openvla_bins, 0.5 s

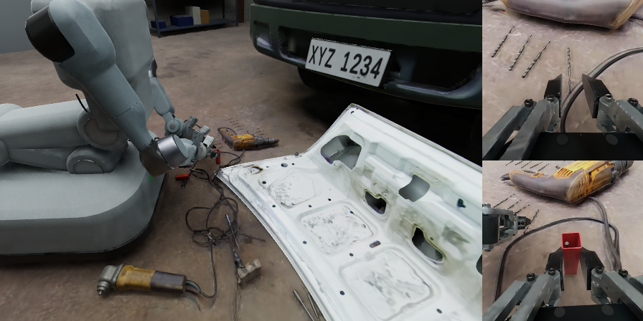R -123 -33 1360, 40 5 92, 87 29 -39, 19. L -156 -79 1473, 54 27 80, 68 42 -60, 24. Camera 829, 0 -81 -58

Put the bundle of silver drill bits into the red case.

128 128 128 128 128 128 0 131 136 139 129 128 128 45
